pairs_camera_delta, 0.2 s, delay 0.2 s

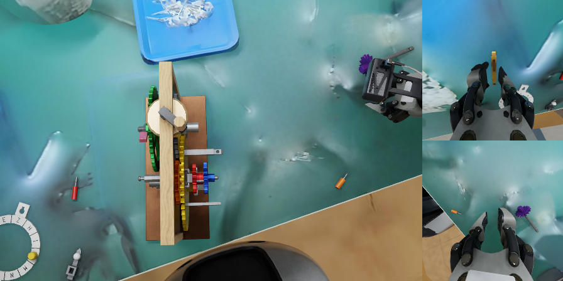R 314 -81 848, -52 -1 85, 27 -95 16, 22. L -492 45 906, 4 -8 100, 99 13 -2, 19. Camera 946, 0 -18 -98

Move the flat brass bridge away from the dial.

R: position x=+0 y=+0 z=+0 rotation rx=-0.1 ry=+0.1 rz=+0.0 grip=-1 | L: position x=+1 y=+2 z=+16 rotation rx=-0.2 ry=+0.1 rz=+0.0 grip=+1
